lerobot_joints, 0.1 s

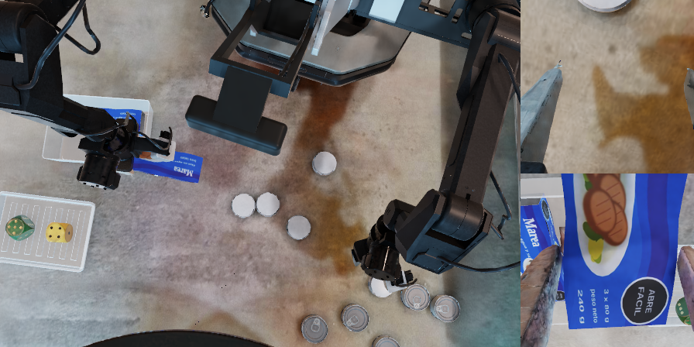R joints 12 102 -58 -8 -12 -97, 330 -275 186, 5 -3 -100, 97 24 4, 69. L joints -4 124 -62 -41 14 -33, 368 332 83, 28 18 -94, 56 -83 0, 80. Camera 434 66 1144, -16 -5 -99, -32 95 0
{"right_j1.pos": 11.8, "right_j2.pos": 101.6, "right_j3.pos": -57.9, "right_j4.pos": -7.7, "right_j5.pos": -12.3, "right_j6.pos": -97.4, "right_grip.pos": 69, "left_j1.pos": -3.7, "left_j2.pos": 124.2, "left_j3.pos": -61.9, "left_j4.pos": -41.4, "left_j5.pos": 14.4, "left_j6.pos": -32.9, "left_grip.pos": 80}

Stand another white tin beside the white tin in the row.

{"right_j1.pos": 2.8, "right_j2.pos": 101.8, "right_j3.pos": -54.0, "right_j4.pos": -9.4, "right_j5.pos": -2.3, "right_j6.pos": -102.6, "right_grip.pos": 31, "left_j1.pos": -7.1, "left_j2.pos": 125.6, "left_j3.pos": -54.5, "left_j4.pos": -49.8, "left_j5.pos": 15.7, "left_j6.pos": -29.5, "left_grip.pos": 84}
